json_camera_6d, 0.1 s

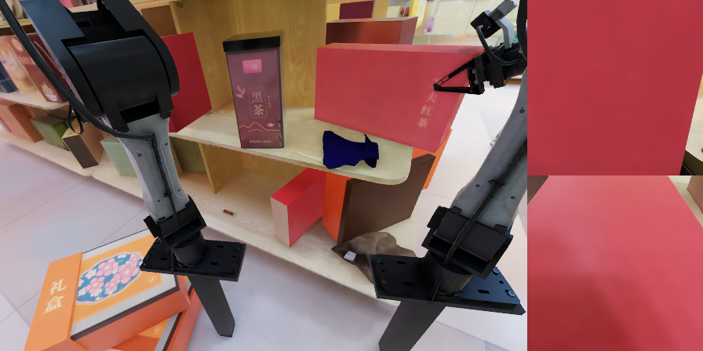R 394 -204 493, -57 2 82, 73 -46 51, 80. L -277 -236 616, 40 -52 75, 91 14 -39, 54. Camera 319, -9 -80 -59
{"right": {"position": [0.394, -0.204, 0.493], "rotation": [-0.386, -0.890, -0.243, 0.726, -0.456, 0.515], "gripper": 0.080}, "left": {"position": [-0.277, -0.236, 0.616], "rotation": [-0.102, -0.841, -0.531, 0.911, 0.135, -0.390], "gripper": 0.054}}

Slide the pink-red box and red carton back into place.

{"right": {"position": [0.392, -0.213, 0.490], "rotation": [-0.367, -0.887, -0.280, 0.725, -0.461, 0.511], "gripper": 0.038}, "left": {"position": [-0.273, -0.236, 0.609], "rotation": [-0.082, -0.833, -0.547, 0.906, 0.167, -0.389], "gripper": 0.012}}
